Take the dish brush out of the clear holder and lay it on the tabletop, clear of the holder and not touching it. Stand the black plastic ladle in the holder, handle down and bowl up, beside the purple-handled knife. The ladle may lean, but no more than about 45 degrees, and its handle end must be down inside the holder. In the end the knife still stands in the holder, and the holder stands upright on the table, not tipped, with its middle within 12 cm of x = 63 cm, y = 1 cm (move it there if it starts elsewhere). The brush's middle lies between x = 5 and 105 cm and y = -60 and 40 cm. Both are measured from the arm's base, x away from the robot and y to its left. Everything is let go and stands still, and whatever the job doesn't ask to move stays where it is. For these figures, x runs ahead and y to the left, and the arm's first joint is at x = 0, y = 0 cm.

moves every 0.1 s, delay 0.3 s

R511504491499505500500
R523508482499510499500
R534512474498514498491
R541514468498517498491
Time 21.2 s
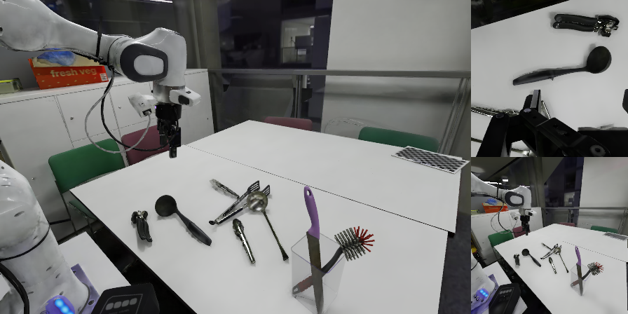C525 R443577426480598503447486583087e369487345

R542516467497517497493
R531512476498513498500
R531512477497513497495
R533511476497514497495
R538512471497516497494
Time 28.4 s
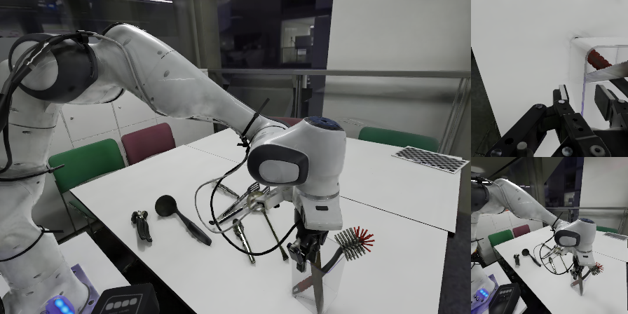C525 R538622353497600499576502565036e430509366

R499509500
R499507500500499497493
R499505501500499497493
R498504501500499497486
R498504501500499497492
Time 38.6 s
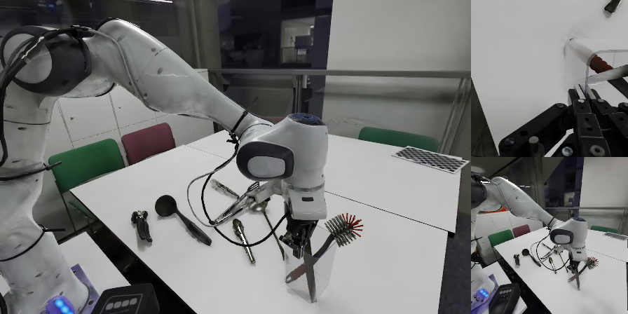C525 R534620362501600500575499566003e425504368

R451456526
R452460524
R461468517
R461472517
R460475519
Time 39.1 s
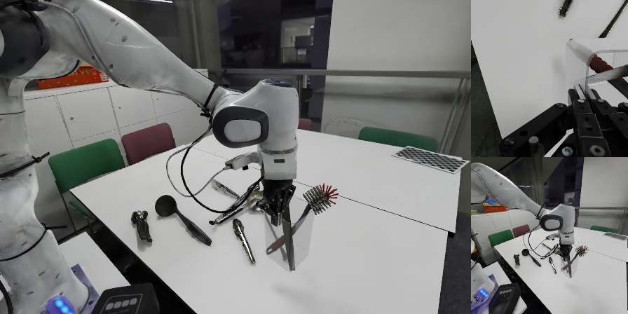C525 R521606374501600500574499567003e411495365

R465478516
R462478519
R460479521
R465481517
R462482519
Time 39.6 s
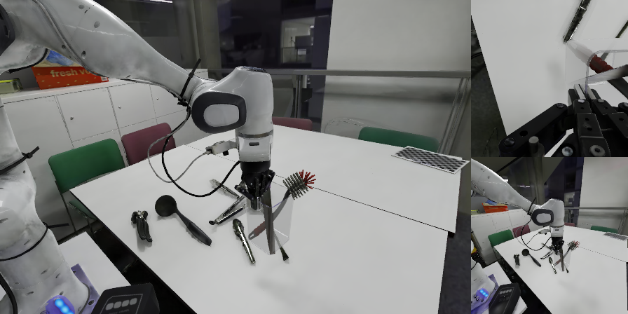C525 R509600383500600501575500567003e400490362

R460483519
R465485515
R463486517
R462487519
R468488515
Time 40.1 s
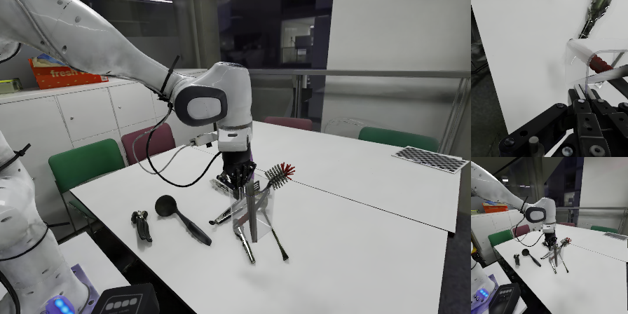C525 R498598392499600501574500567003e392488358

R466489517
R465490518
R470491515499502498496
R468492517499502498496
R467493519499502498496
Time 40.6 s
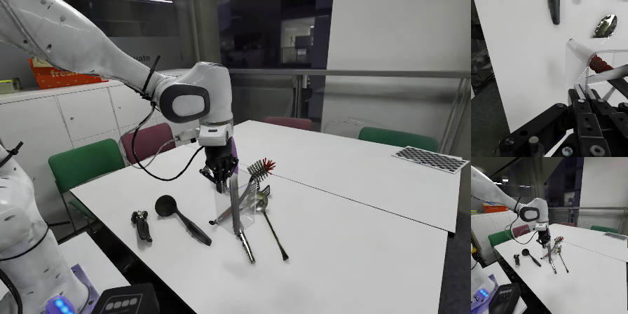C525 R485598401498600500574501567003e385487355

R473493516499502497496
R472494518499502497497
R470495520500502497496
R475495517500502497497
R473496520500502497496
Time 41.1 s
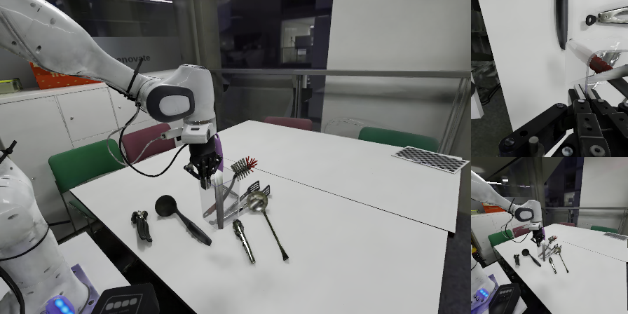C525 R473600409497600500574502567003e380486353

R472496523500502497496
R476495521500503497496
R475496525501503498496
R474497528501503498497
R479497524501502498497
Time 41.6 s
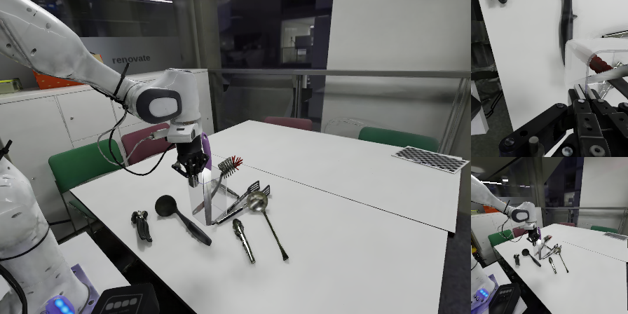C525 R461602417498600499574502567003e377486352

R478498529502502498497
R478500533502503499497
R482499530502503499496
R484502535501503500497
R488505540501503500496
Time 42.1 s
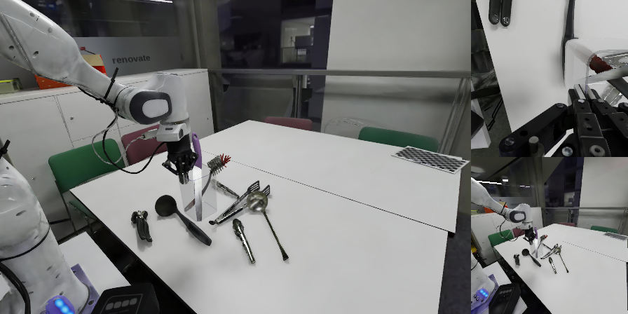C525 R453604426499600498574502567003e375486353

R492505536501503500497
R500506542501503500497
R507506547501503500496
R511504543501503500496
R517506546500503501496
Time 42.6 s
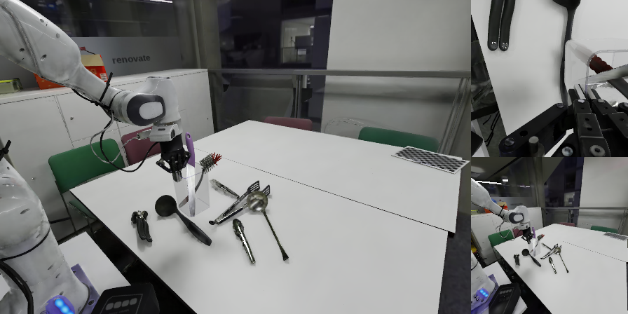C525 R444608437500600499574501567003e377486357

R521509548500503501497
R521507543500503501496
R522511545500503501496
R522512543500503500497
R519508537501503500497
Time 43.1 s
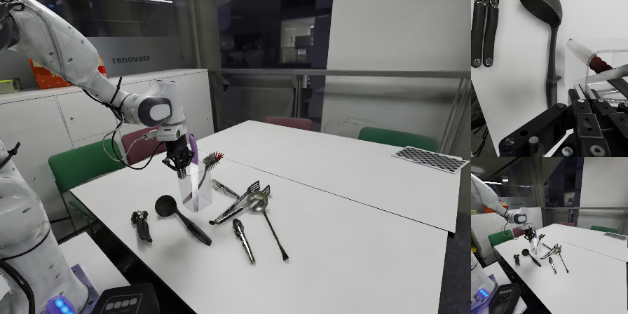C525 R446612449500600499574500567003e384488367

R517510532
R515510528
R513506523
R510506518
R508506514
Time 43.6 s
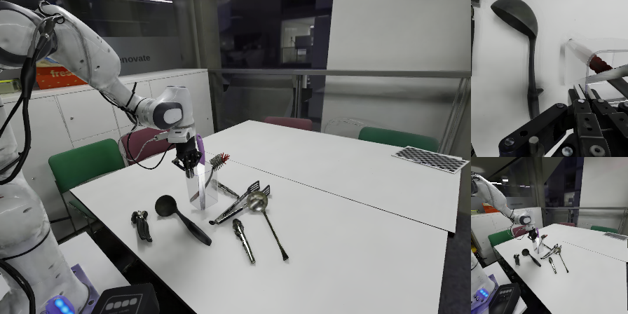C525 R450618460499600500574501567003e392491377

R507505512
R507504511
R506502510
R506501510
R506501510
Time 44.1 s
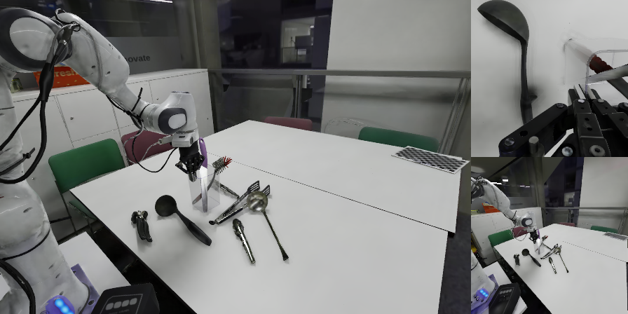C525 R451623462499600500575501567003e395493381

R506501509
R506501509
R505501508
R505501508
R505501507
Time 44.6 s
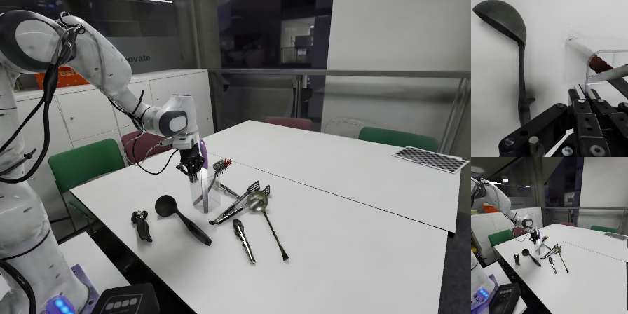C525 R452625463499600500575500567003e396494382

R505501507
R505501507
R505501506
R504501504
R503500501
R502500499
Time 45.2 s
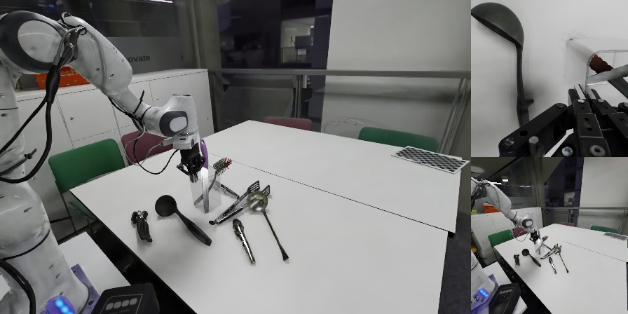C525 R452626464499600501575500566003e396494383

R501499498
R500499497
R500499497499500500531
R500500497499500500531
R500500497499500500530
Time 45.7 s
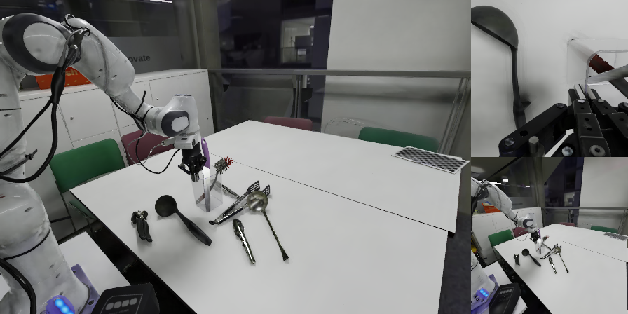C525 R453626466500600501576500565003e397495384

R499500497499500500520
R498500498499500500511
R498499499
hold
hold
